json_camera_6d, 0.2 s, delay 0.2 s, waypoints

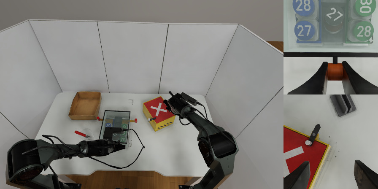R 205 101 878, 23 31 92, 77 52 -36, 59. L -164 283 828, 0 30 95, 100 5 -2, 18. Camera 923, 2 -65 -76
{"right": {"position": [0.205, 0.101, 0.878], "rotation": [0.592, -0.796, 0.123, 0.774, 0.519, -0.363], "gripper": 0.059}, "left": {"position": [-0.164, 0.283, 0.828], "rotation": [0.050, -0.952, 0.302, 0.999, 0.047, -0.018], "gripper": 0.018}}

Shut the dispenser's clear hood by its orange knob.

{"right": {"position": [0.204, 0.101, 0.878], "rotation": [0.588, -0.799, 0.129, 0.780, 0.516, -0.355], "gripper": 0.060}, "left": {"position": [-0.164, 0.294, 0.844], "rotation": [0.050, -0.953, 0.297, 0.999, 0.046, -0.019], "gripper": 0.000}}
